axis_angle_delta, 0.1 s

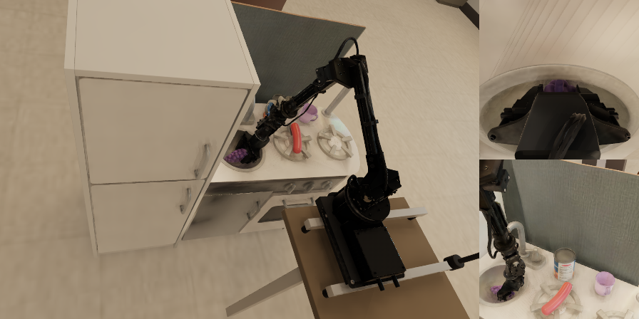R 284 127 -32, -6 24 -97, -98 -17 1, 38. Camera -195 502 700, 49 -39 -78, -21 -92 32

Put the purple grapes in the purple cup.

position: 0.3 -0.1 0.4; rotation: 0.48 -0.88 0.03 0.4; gripper: 0.0
